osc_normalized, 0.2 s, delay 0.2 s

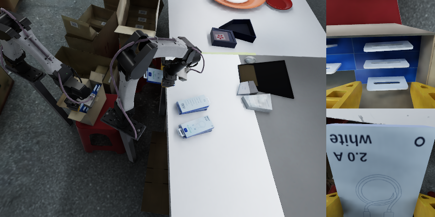R 284 -373 102, 2 43 -90, -84 -49 -25, 66. L 4 -22 -67, -5 -5 -100, -98 -21 5, 49. Camera -275 -604 865, 46 17 -87, 47 -88 7

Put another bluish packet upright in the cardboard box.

[-0.132, 0.318, 0.025, 0.128, 0.198, -0.023, -0.30, 0.046, 0.008, 0.221, -0.048, -0.024, 0.007, 0.03]
